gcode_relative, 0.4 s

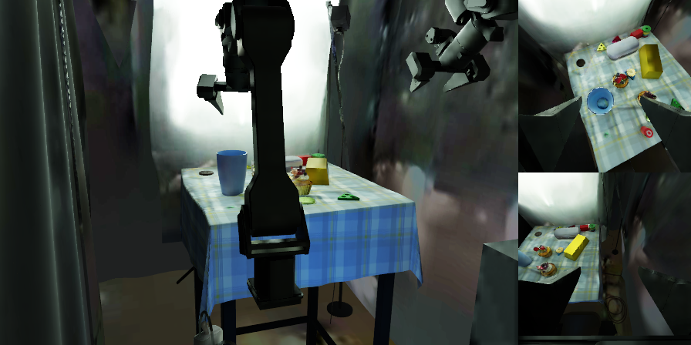R 348 -250 269, 75 0 -67, -1 -100 -1, 86. L 475 178 212, 57 -20 -80, -37 -93 -4, 86. Camera -508 422 308, 93 -27 -24, -28 -96 0

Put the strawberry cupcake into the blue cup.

T2 G91 G1 X45.5 Y-45.0 Z-73.5 A1.1 B5.8 C-11.2 S86.0
